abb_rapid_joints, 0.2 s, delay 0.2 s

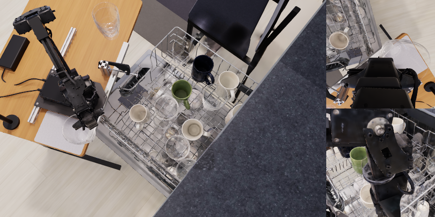R joints -43 -38 54 -4 74 -4, 82 -92 284, -7 -4 -100, -62 -78 8, 4. Camera 366 -236 1118, -9 29 -95, 96 29 0
MoveAbsJ [-43.3,-38.0,54.1,-3.9,73.9,-4.0], vmax, fine, tool0;
g_MoveTo 4.2;

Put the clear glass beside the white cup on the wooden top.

MoveAbsJ [-62.3,-45.5,60.0,-3.4,73.4,-25.9], vmax, fine, tool0;
g_MoveTo 0.0;
